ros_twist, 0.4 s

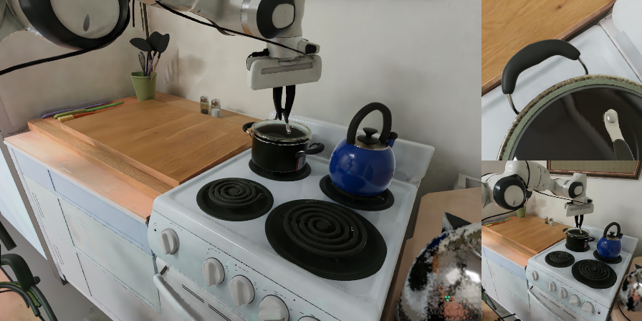R 756 -134 177, 11 -2 -99, 78 -62 10, 11. Camera 59 -474 439, 72 49 -48, 58 -81 4

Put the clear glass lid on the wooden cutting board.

twist: {linear: {x: -0.007, y: 0.006, z: 0.071}, angular: {x: 0.00, y: 0.00, z: 0.00}}
gripper: {position: 0.000}
